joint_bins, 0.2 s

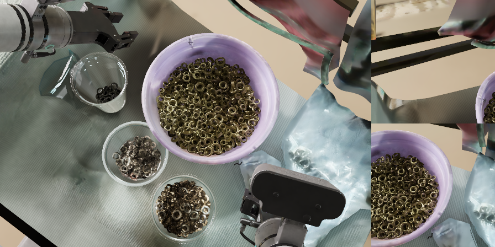R joints 5 111 -87 -117 -150 -93 173, 334 -247 175, 43 14 -89, 34 -94 1, 39. L joints -20 -129 99 110 176 81 -190, 427 110 215, 63 -18 -75, -29 -96 -1, 38. Camera 227 -156 800, 20 14 -97, 57 -82 1

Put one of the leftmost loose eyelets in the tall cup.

139 125 118 129 126 116 143 152 110 129 143 113 131 137 101 151
